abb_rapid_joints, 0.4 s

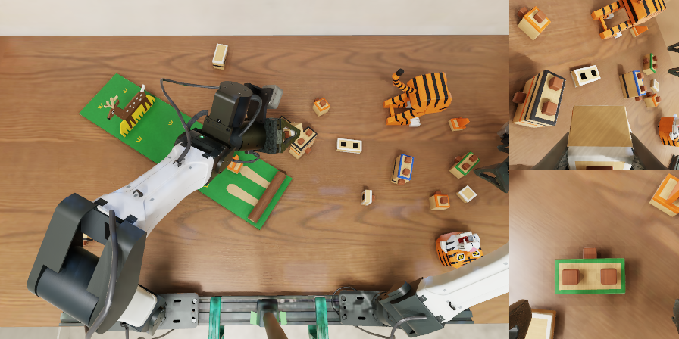R joints -50 129 101 -64 -30 -93, 325 -535 81, 39 32 -86, 65 -76 1, 91. L joints -29 100 60 2 36 -29, 360 -49 166, 29 -81 -51, -41 -59 70, 31. Camera 65 33 784, 33 -1 -95, -1 -100 0
T_ROB_R: MoveAbsJ [-50.5,128.8,101.2,-64.0,-30.1,-93.2], vmax, fine, tool0;
T_ROB_R: g_MoveTo 90.7;
T_ROB_L: MoveAbsJ [-28.7,100.2,60.5,1.5,35.7,-29.2], vmax, fine, tool0;
T_ROB_L: g_MoveTo 31.0;

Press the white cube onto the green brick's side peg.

T_ROB_R: MoveAbsJ [-50.3,129.9,98.2,-61.9,-29.6,-94.5], vmax, fine, tool0;
T_ROB_R: g_MoveTo 91.1;
T_ROB_L: g_MoveTo 0.0;
